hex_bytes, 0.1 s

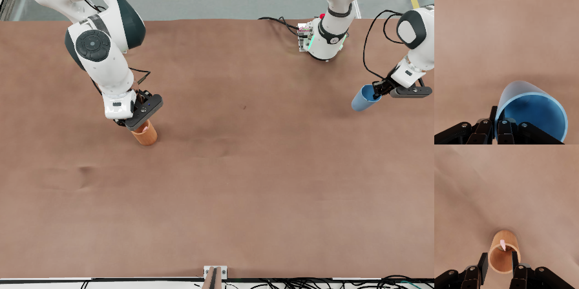R -262 771 378, 0 100 0, -66 0 -75, 35. L 620 898 537, -6 100 0, -100 -6 -2, 6. Camera 1026, -1 94 35, 100 1 0

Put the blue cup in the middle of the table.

8008008008008008009B77FE815802800800800FFF
